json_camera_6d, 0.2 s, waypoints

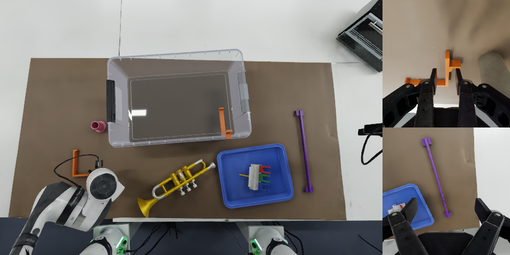R 603 26 596, -1 13 99, 98 20 -1, 89. L -416 213 798, -50 13 86, 6 99 -12, 31. Camera 891, 1 -13 -99
{"right": {"position": [0.603, 0.026, 0.596], "rotation": [0.199, -0.972, 0.127, 0.980, 0.199, -0.012], "gripper": 0.089}, "left": {"position": [-0.416, 0.213, 0.798], "rotation": [0.865, 0.013, 0.501, 0.056, 0.991, -0.122], "gripper": 0.031}}

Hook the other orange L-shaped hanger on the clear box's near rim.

{"right": {"position": [0.604, 0.026, 0.596], "rotation": [0.200, -0.972, 0.127, 0.980, 0.200, -0.013], "gripper": 0.089}, "left": {"position": [-0.413, 0.212, 0.801], "rotation": [0.869, 0.020, 0.494, 0.055, 0.989, -0.135], "gripper": 0.030}}
